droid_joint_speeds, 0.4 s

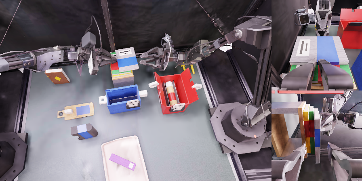R joints -67 31 35 117 81 -68, 322 -127 117, 10 99 4, 1 -5 100, 38. L joints 48 24 14 -98 36 119, 328 -7 130, 6 -91 -40, -100 -7 0, 3. Camera -122 -38 732, 43 -6 -90, -14 -99 0

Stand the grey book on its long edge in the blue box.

[0.05, 0.01, -0.03, 0.04, -0.02, 0.00, 0.31, 0.00, 0.00, 0.00, 0.00, 0.00, 0.00, 0.96]
